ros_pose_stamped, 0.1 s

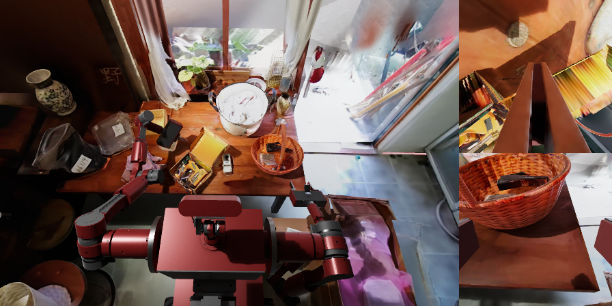R 375 -423 130, 88 11 -46, 6 -99 -14, 91. L 660 214 102, 7 -72 -69, 55 -55 63, 0. Camera -160 -45 1350, 51 0 -86, 1 -100 1
right_pose: {position: {x: 0.3751, y: -0.4228, z: 0.1303}, orientation: {x: -0.854, y: 0.012, z: -0.516, w: 0.074}}
right_gripper: {position: 0.0909}
left_pose: {position: {x: 0.6595, y: 0.2143, z: 0.1019}, orientation: {x: 0.877, y: 0.277, z: -0.081, w: 0.385}}
left_gripper: {position: 0.0000}

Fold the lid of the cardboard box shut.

right_pose: {position: {x: 0.3763, y: -0.4218, z: 0.1335}, orientation: {x: -0.851, y: 0.012, z: -0.520, w: 0.076}}
right_gripper: {position: 0.0915}
left_pose: {position: {x: 0.6597, y: 0.1977, z: 0.0836}, orientation: {x: 0.854, y: 0.276, z: -0.094, w: 0.431}}
